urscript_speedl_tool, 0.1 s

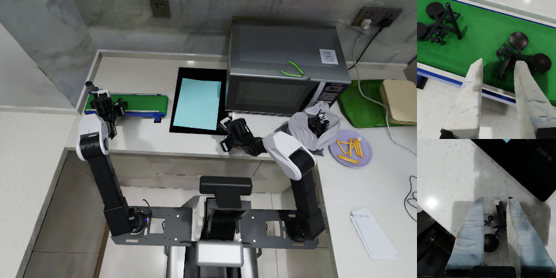R 92 918 478, -39 76 52, 81 0 59, 23. L -424 868 620, -21 51 83, 97 0 24, 28. Camera 970, 2 89 46, 100 -2 0

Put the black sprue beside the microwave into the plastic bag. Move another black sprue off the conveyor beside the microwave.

speedl(in_tool([0.009, 0.000, 0.025, 0.00, 0.00, 0.00]), a=5) # right
rq_move(194) # right
speedl(in_tool([-0.005, 0.000, 0.022, 0.00, 0.00, 0.00]), a=5) # left
rq_move(187) # left
